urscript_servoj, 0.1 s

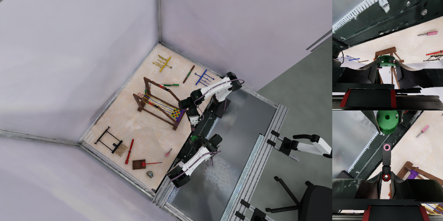R joints 53 86 68 -61 -41 -71, 102 -24 156, -46 53 -71, 78 63 -2, 25. L joints -108 73 61 -77 -15 96, 13 88 157, 22 -10 -97, 41 91 1, 54. Camera 128 300 1298, 15 -24 -96, -84 -54 1
servoj([0.9232, 1.4970, 1.1929, -1.0644, -0.7224, -1.2461]) # right
rq_move(184) # right
servoj([-1.8927, 1.2731, 1.0573, -1.3402, -0.2543, 1.6737]) # left
rq_move(101) # left

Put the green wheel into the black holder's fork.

servoj([0.9205, 1.4876, 1.1970, -1.0629, -0.7275, -1.2412]) # right
rq_move(255) # right
rq_move(218) # left
